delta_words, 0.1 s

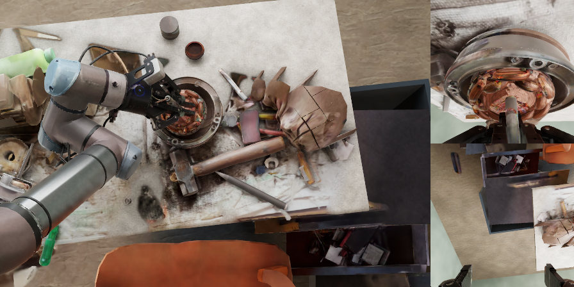R 496 843 74, 3 88 48, -100 0 6, 88. L -61 1186 322, 82 57 -6, 6 2 100, 13. Camera 1276, 0 98 20, 100 0 0

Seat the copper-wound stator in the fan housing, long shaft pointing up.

R right 0 L left 1 down 5 away 1 tipaway 0 close 13
